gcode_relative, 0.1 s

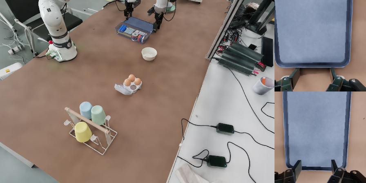R 163 148 33, 0 0 -100, -1 -100 0, 65. L 467 137 8, -1 0 -100, 5 100 0, 65. Camera 884 -1138 848, -24 54 -81, 89 46 4

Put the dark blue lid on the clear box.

T1 G91 G1 X-7.2 Y1.6 Z-0.1 A0.0 B0.0 C-0.3 S64.9
T2 G91 G1 X0.0 Y0.0 Z0.0 A0.0 B0.0 C0.0 S65.0
